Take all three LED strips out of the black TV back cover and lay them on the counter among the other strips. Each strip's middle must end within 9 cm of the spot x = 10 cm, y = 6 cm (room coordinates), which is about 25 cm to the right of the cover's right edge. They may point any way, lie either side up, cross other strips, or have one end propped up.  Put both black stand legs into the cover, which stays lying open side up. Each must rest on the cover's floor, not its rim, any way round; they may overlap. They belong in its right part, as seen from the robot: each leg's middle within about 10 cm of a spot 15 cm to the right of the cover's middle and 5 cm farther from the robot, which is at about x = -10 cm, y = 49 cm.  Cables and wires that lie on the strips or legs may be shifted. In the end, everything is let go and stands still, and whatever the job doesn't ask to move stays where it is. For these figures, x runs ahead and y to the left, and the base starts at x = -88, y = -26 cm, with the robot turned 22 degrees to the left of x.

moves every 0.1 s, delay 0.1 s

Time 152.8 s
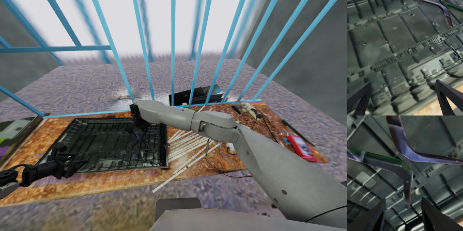C548 R446645348490599497421494561051e552587308 L378631293525576560593499463088e363522176 E500549

R550463472511501509524e585493504
R550465468511500509515e581496499
R543468471510500508516e569496496
R538472476509500507510e558497494
R527480485506501505508e539498494
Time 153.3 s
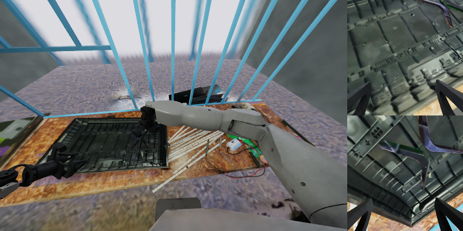C548 R462633338479597510423477560084e578585311 L378631293525576560593499463088e363522176 E500549

R516490494503501502500
R506498500
R500499497
hold
hold
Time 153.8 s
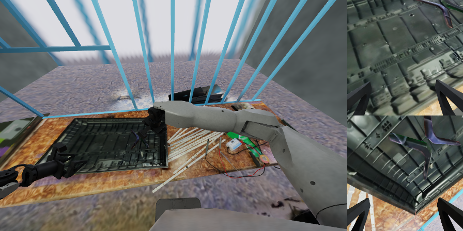C548 R468629336476596515425472559089e588585310 L378631293525576560593499463088e363522176 E500549

hold
hold
hold
hold
hold
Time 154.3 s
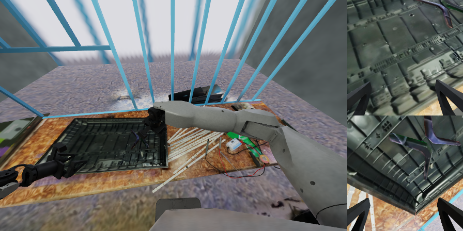C548 R468629336476596515425472559089e588585310 L378631293525576560593499463088e363522176 E500549

hold
hold
hold
hold
hold
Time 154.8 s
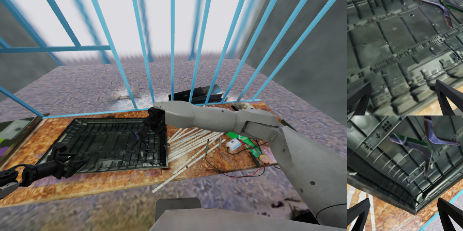C548 R468629336476596515425472560089e588585310 L378631293525576560593499463088e363522176 E500549

done
